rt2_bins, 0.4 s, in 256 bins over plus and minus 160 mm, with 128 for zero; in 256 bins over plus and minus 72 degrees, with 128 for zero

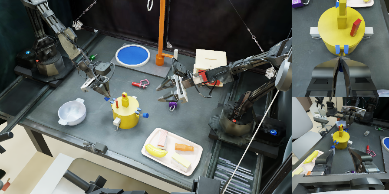R -66 -149 158, -40 82 -41, 90 44 2, 45. L -114 69 111, -6 -63 -77, -100 9 1, 0. Camera -772 -386 948, 62 26 -74, 39 -92 0

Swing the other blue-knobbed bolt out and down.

0 128 128 128 128 128 128 65 128 128 128 128 128 128 255
